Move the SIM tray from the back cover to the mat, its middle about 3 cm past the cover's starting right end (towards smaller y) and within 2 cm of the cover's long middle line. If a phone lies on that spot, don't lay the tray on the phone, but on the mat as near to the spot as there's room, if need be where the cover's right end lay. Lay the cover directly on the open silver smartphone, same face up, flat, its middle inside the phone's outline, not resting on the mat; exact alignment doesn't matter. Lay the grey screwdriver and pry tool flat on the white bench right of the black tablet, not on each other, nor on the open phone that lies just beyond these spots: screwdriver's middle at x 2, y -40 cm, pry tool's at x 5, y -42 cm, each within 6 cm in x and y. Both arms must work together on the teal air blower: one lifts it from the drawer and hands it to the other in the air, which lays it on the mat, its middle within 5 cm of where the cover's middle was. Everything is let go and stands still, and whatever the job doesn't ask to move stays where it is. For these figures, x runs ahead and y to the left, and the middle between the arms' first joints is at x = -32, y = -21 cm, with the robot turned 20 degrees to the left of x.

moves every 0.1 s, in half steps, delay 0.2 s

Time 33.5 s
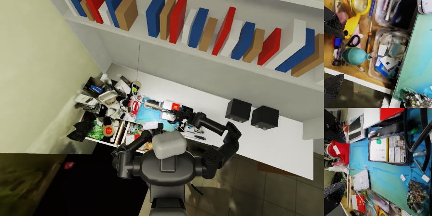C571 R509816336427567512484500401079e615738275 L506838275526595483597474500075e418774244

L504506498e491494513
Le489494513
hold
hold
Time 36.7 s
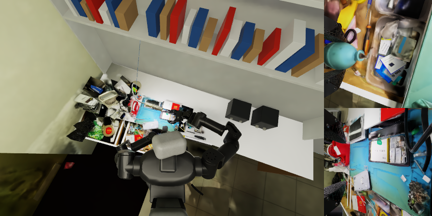C571 R509815336427567512483500401079e615738275 L510850271517597481598483498052e423774253

L493458513e475478537
L493482507
L498494500
hold
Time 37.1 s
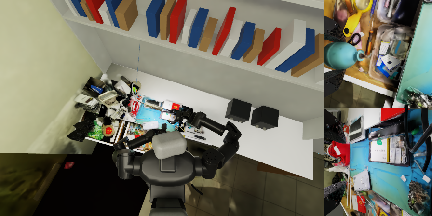C571 R509815336427567512483500401079e615738275 L508839274517597482598482499052e419771256

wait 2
L491492507500496500500
L483482514500494500500
L465466535500484502500e458472522
L454452549500478500500e444460527
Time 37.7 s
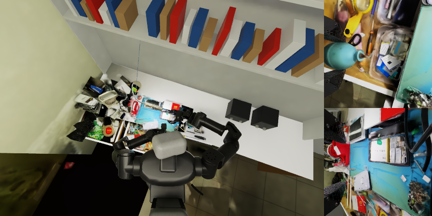C571 R509815336427567512483500401079e615738275 L507838275517597482598482500052e417770257

L441452578504466502500
L440456590502456500500
R499498490500506500500 L447470599502448500500
R496498480500514500500 L453482601502444500500e465468511
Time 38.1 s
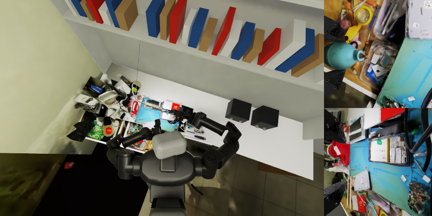C571 R509815336427567512483500401079e616738274 L498829285520597486597483519052e408764260

R488494455500526502500 L457488599500442500500e473472517
R482492439500536504500 L453490601502444502500
R472488416498544504500 L462492590500450500500
R469488409498550504500 L465492580500454500500
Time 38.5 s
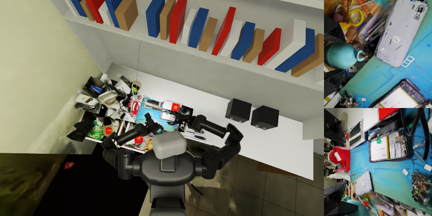C571 R508814332430566525468501405079e618739270 L489825305524597495582483555052e402759261

R447496411499538506500 L477494558500468500500e496488518
R434508420498524504500 L486496540500478500500e492482521
R438510444498510502500 L488500521502490502500
R452512460 L495502507
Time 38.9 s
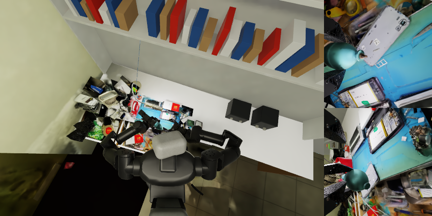C571 R501812319440564547440502420079e618746263 L483824319525597501563483576052e402758263

R479508486
R491506493 Le495490509
R500504498 Le495490509
hold
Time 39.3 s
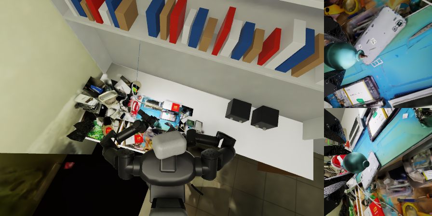C571 R494814312440564548438500422079e612752263 L482824321524597503561483577052e401757264

hold
hold
hold
hold
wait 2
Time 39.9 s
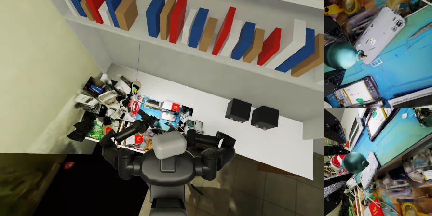C571 R494814312440564548438500422079e612753263 L482824321524597503561482577052e400756265

hold
R491512509
R479522516
R466534525
R459540532
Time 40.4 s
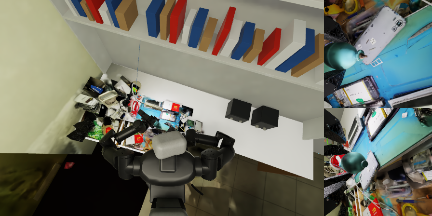C571 R493816313440565548438501422079e611754263 L482824321524597503561482577052e400755265

R467536529
R476526522
R487512511500502502464
R494502505500502502464
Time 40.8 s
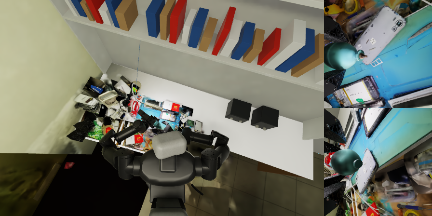C571 R486823318440565547438500422079e604758266 L482824321524597503561482577052e400755265

R498500500500500500470
R500500502500500500488
R500500502500500500492
R502500502500500500492
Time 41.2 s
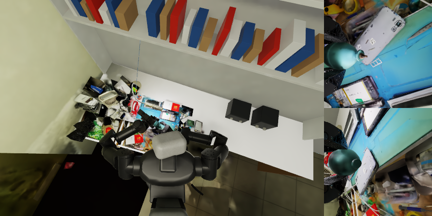C571 R485824319440564548438500422051e602759266 L482824321524597503561483577052e400755265

R502500502500500500492
hold
L502496500500500500525
L500494500500500500525
L496480498500500500520
L490470501500500500508e481474514
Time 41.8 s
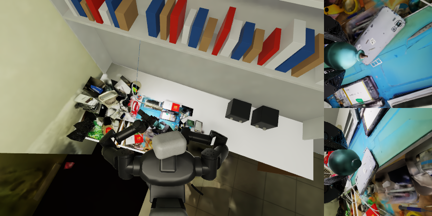C571 R485824319440564548438500422051e602759266 L482824321524597503561482577062e400755265

L478440504e469458517
L468418503
L449422489511518505500
L432434478519536508500
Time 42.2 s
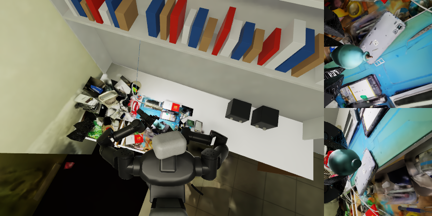C571 R485824319440564548438500422051e602759266 L481815320525597502562483577076e396750267

R487502515 L417462468523544512500e419402455
R477506528 L416478466527548511500e427398447
R455510559 L413490456525550514500
R442514582 L415492456523548514500
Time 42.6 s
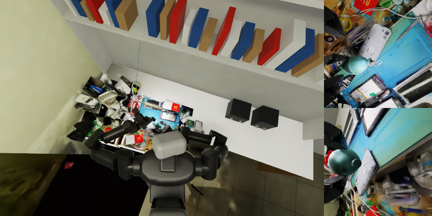C571 R484824321440564548438500422051e600760268 L469804315522597509580476555076e384735261

R430514603 L422492461521544514500
R426518608 L427492467519540512500
R429528597 L445494475513528509500
R432534585 L458496484509516507500
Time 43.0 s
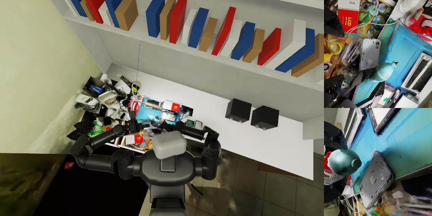C571 R471828336440564547438499421051e586762276 L455802307520596519595476520076e374717250

R457540552 L479498492504508504500
R478540526 L487502495
R495534507 L496502500
R498520498 L496502500
